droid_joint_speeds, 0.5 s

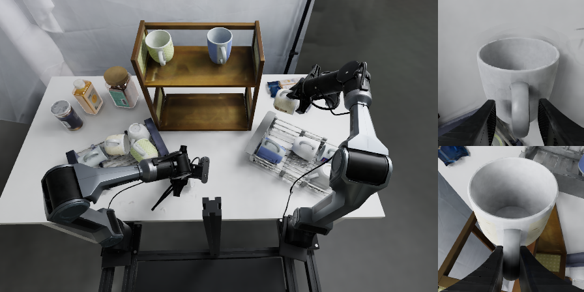R joints 3 93 -82 33 66 86, 393 -283 263, 45 42 -78, -87 41 -29, 13. L joints -66 87 -51 23 57 23, 188 96 97, 32 10 -94, -94 14 -30, 36. Camera -162 -22 900, 49 -2 -87, -2 -100 0

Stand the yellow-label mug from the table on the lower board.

[0.00, 0.00, 0.00, 0.00, 0.00, 0.00, 1.00, 0.00, 0.00, 0.00, 0.00, 0.00, -0.01, 1.00]
